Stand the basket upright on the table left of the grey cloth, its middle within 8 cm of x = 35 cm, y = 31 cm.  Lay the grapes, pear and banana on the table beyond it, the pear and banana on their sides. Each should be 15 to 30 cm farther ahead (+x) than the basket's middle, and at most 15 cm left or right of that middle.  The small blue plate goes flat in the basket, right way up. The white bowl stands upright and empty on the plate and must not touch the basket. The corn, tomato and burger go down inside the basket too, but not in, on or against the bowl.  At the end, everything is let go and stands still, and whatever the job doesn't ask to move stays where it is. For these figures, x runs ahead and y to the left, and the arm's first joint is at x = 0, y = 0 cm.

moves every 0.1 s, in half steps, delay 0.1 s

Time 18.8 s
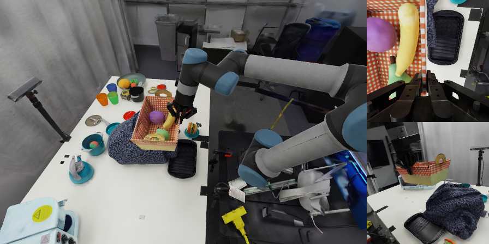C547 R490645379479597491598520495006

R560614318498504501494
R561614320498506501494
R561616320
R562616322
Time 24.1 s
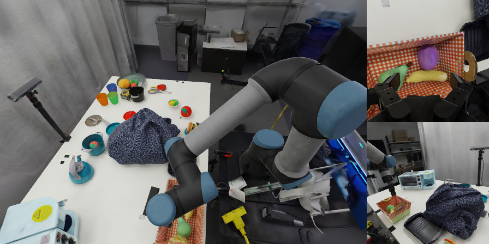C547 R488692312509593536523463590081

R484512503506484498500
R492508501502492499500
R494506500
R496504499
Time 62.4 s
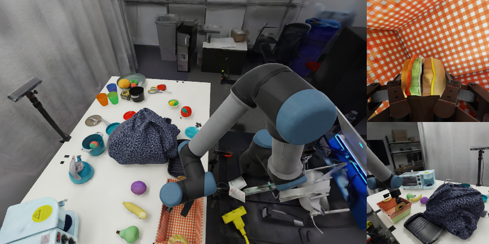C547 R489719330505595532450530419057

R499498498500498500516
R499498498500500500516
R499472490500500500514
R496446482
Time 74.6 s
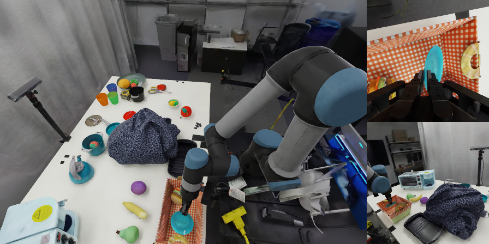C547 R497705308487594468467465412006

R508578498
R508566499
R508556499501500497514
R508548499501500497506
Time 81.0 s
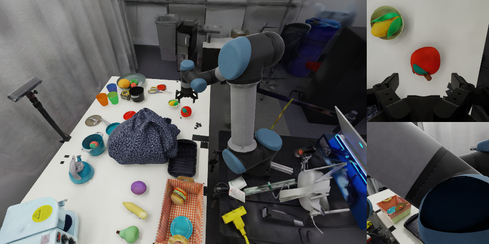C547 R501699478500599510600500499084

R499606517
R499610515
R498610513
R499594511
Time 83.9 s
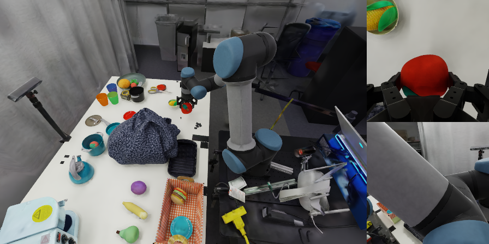C547 R502704473500599510600500504069

R521398312500466500490
R523422299500462500490
R524438290500460500490
R522452284500460500490
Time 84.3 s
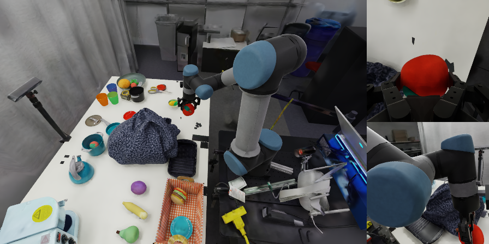C547 R504692451498599510598500518069

R521460281500460500490
R518466279500458500490
R516470278500458500490
R513474277498458501490
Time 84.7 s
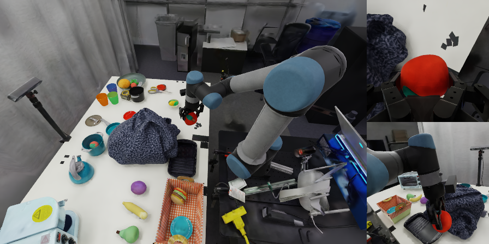C547 R507686425497599510594500535069

R511476276498458501490
R507480277498458501490
R505480277500458500490
R502482276500458500490
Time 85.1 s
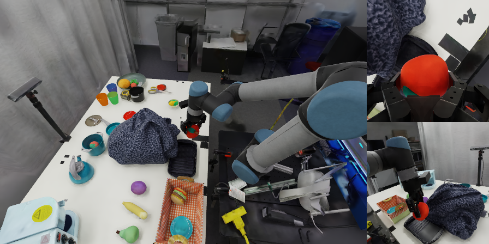C547 R507683401495599509587500549069

R502484276500458500490
R501486277499460498490
R501488277499460498490
R499490277499460498490
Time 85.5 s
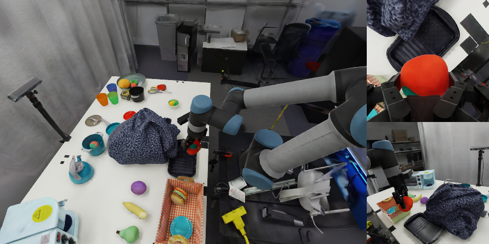C547 R507681374493600507578500563069

R497490278500460500490
R494498283500460500490
R493506286500460500490
R490526297500462500490
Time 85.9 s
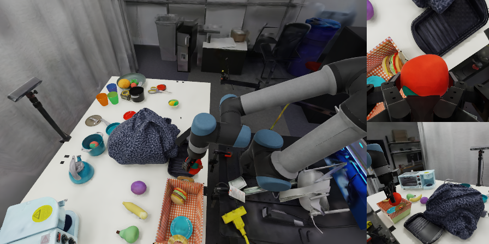C547 R506680348493600506566500575069

R489542306500464500490
R488572335500468500490
R486598361500474500490
R485620404502482499490
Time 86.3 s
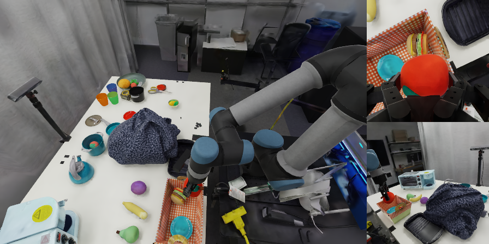C547 R505686323492600505553500585069

R486634439502488499490
R488642468502494499490
R489648487
R492638501
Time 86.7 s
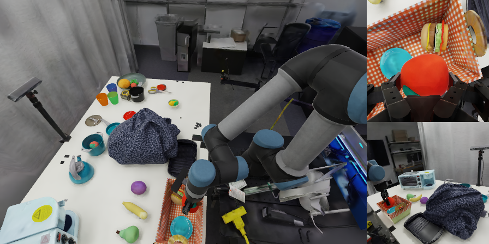C547 R503702316492600505549500587069

R496628508
R501600516
R505576522
R506550519
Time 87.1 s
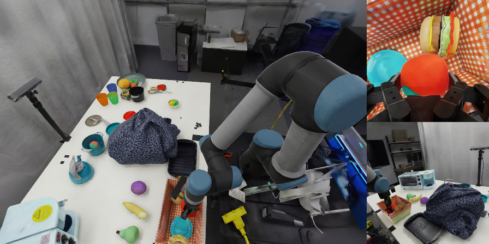C547 R502715317492600505548500587069

R505530515
R505518509
R504510505
R503508503
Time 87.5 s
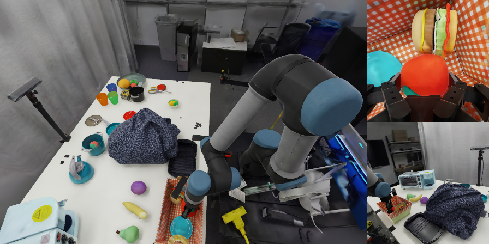C547 R503718318492600505548500587069

R503506501
R503504501
hold
hold
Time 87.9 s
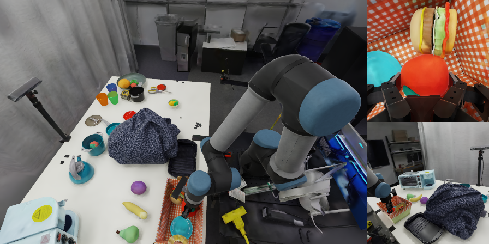C547 R503719319492600505548500587069

hold
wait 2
R497500499500500500515
R497498499500500500515
R499498498500500500515
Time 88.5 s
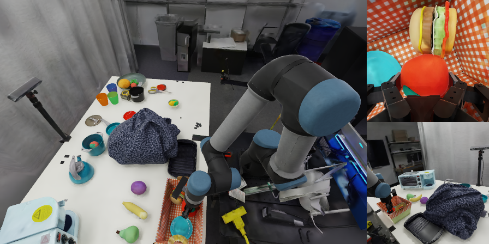C547 R503719319492600505548499587069

R499498498500500500515
R502468499498500501513
R504440499
R507390508498496501500
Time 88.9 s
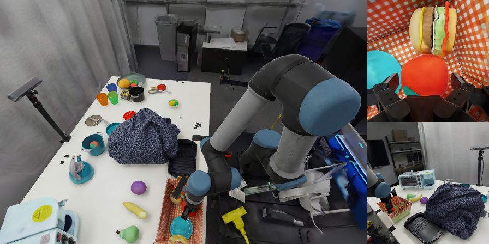C547 R503719319492600505548499587084

R509350520500494500500
R508334556500486500500
R507330592500480500500
R504360635500472500500
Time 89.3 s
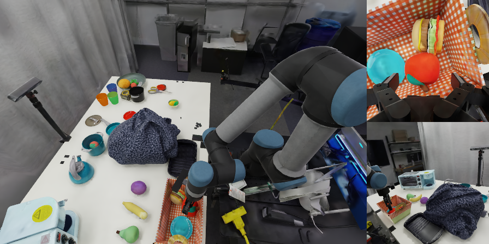C547 R504703321493600505546499589084

R500392668497466499500
R495434691497462499494
R493466704497460499494
R491492711499460498492
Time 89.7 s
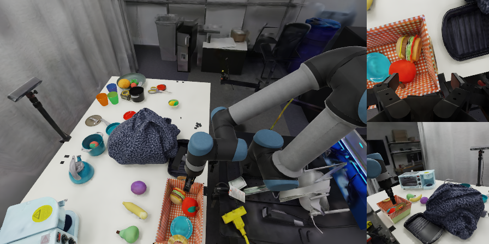C547 R503689340493600503534500594084

R491508716499460498490
R489516718499458498495
R489520718499458498495
R486520719499458498495
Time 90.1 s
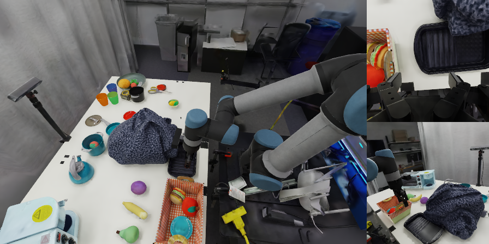C547 R502689366493600502518500598075

R484520720499458496500
R479518719499458498495
R475518721499458498500
R472516722501458497495
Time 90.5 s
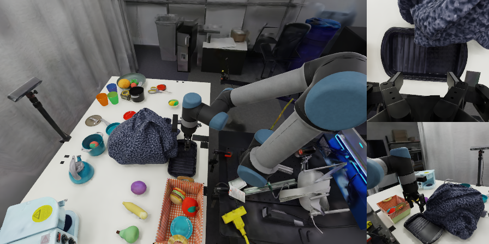C547 R499692395495600500498500600071

R469514721501458497495
R465512722501458497495
R463512721501458497500
R459510722501458497495
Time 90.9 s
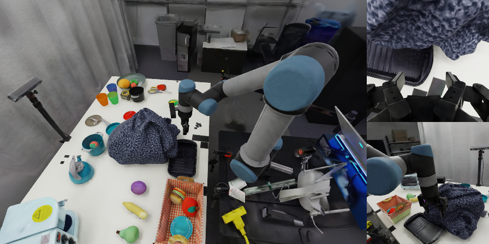C547 R495693421496600499480500598067

R456508720501458497500
R454506719501458497495
R452506720501458496500
R451506718501458496500
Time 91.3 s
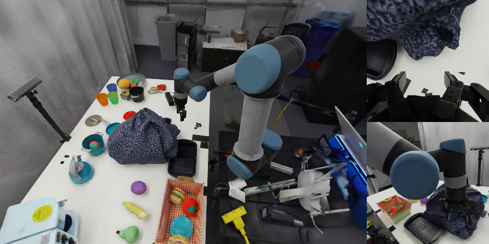C547 R490694444497600499465500594062

R449506717501458496500
R448508715501458497500
R448510713501458497500
R451514699501460497494
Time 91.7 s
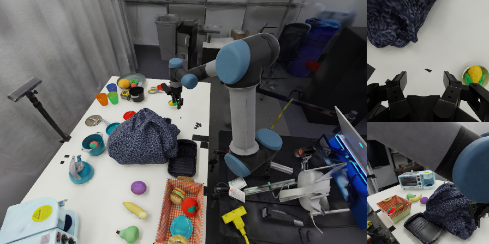C547 R483694473499600499448500585060

R456520687501464497494
R464528659501470497493
R468534635501474497490
R477540598502482499500
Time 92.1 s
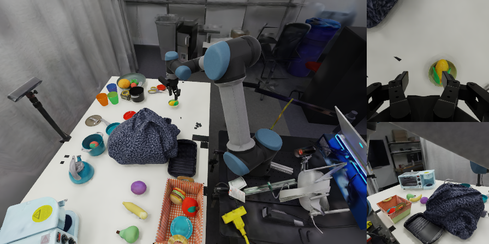C547 R477697495500600500436500577054

R486542566500488500500
R492534539500492500500
R497524522
R497514511
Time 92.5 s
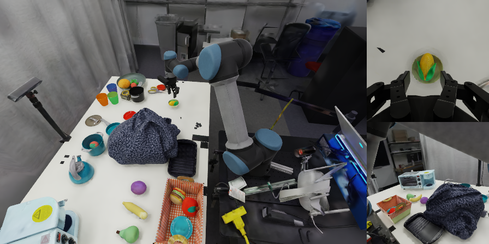C547 R476701502500600500432500573050

R500508506
R499504504
R501504504
hold
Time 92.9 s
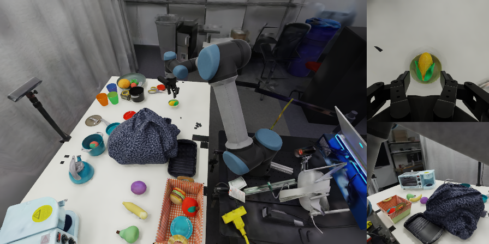C547 R476702503500600500431500573050

hold
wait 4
R502526499500510500500
R505554503500518500500
R505578503500518500500
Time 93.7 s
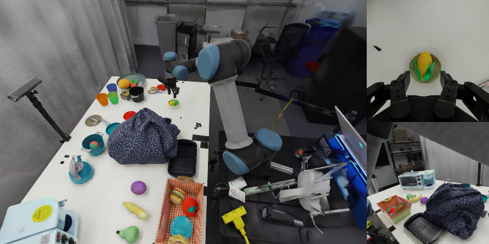C547 R476703503500600500432500573050

R504596501500516500500
R504590499500510500500
R504578499499506498500
R503556497
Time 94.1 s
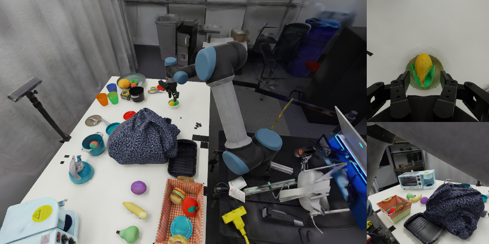C547 R476712504500600500437499578050

R501536497
R501522497
R501512497
R501508497500500500460
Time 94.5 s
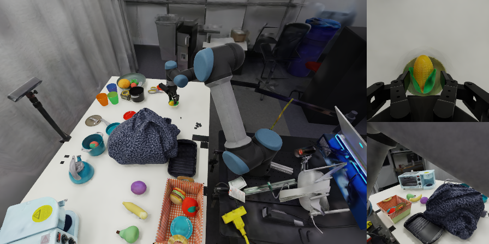C547 R476717504500600500438500578050

R501504497500500500460
R501504497500500500460
hold
R499500498500500500463
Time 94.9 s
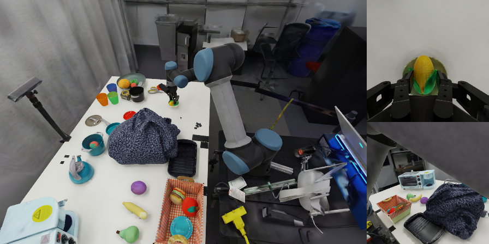C547 R476718504500600500438500578032

R499500498500500500473
R499500498500500500473
R499500498498500501473
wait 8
R501470497
R501440496
R508394474502500499490
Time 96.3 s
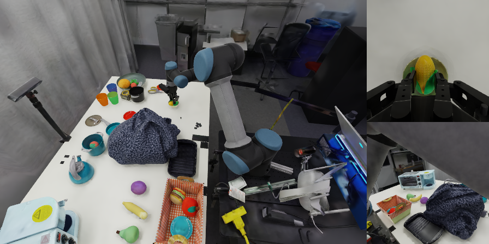C547 R476718503500600500438500578027

R512354454504498501490
R522344413507496502490
R529346377507494502490
R539370342509494501490
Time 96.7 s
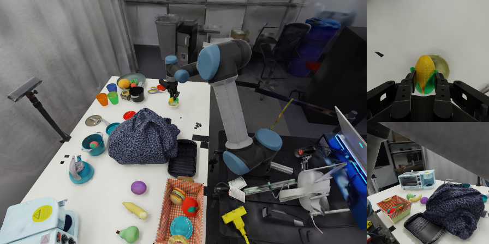C547 R478702497500600501437499578027

R544392319509492503490
R549414303511492503490
R550430294511492503490
R551442290512492504490
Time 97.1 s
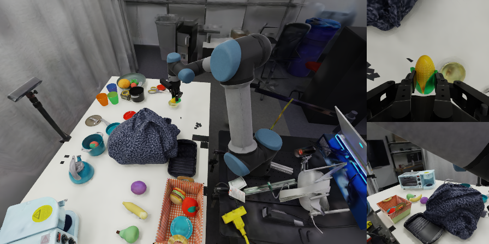C547 R483691478499600504435497576027

R552448287512492504490
R550454286512490504490
R547458285514490504490
R542464282514490504490
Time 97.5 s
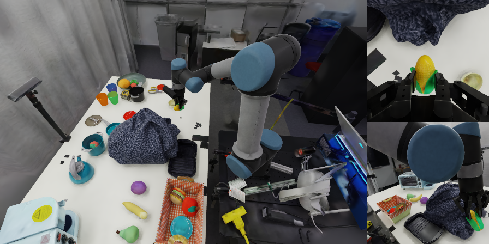C547 R490684449498600509432492573027

R540466281514492504490
R533472281512492504490
R531474279512492504490
R525480279512492504490
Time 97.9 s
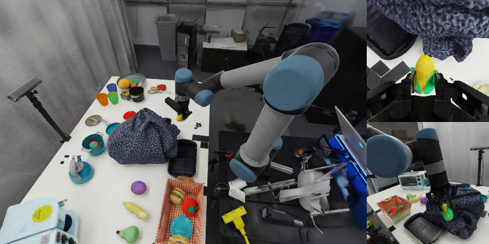C547 R494681423496599514430487570027

R520482279512492504490
R516488278512492504490
R511490277512492504490
R507496277512492504490
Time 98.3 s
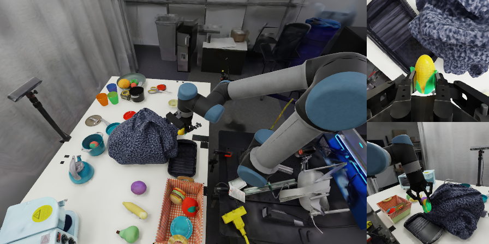C547 R496680396494598519428483567027

R502498276512492504490
R498502275510492505490
R494504277510492505490
R492508275510492505490
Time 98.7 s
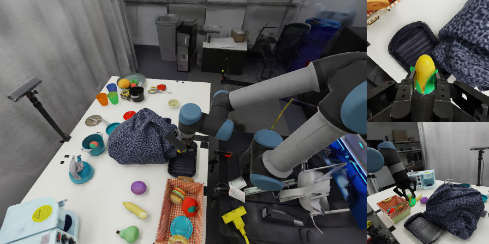C547 R496680369492597523426479564027

R488508277510492505490
R487508275510492505490
R485510275511492507490
R485520280511492507490
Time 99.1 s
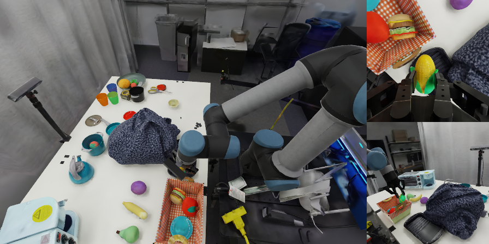C547 R494681343490596527425475561027

R482530285511492507490
R480556309510492505490
R474582332510492505490
R472608375508494504490
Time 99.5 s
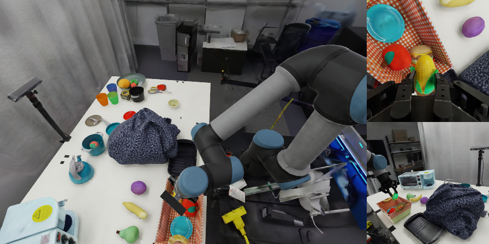C547 R492687318487594531423471557027

R469628413506496504490
R471636455
R472638484
R475628506
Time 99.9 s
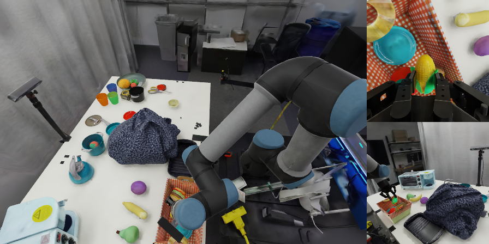C547 R488702309485593533423468555027

R477618520
R483596525
R487576523
R491550518
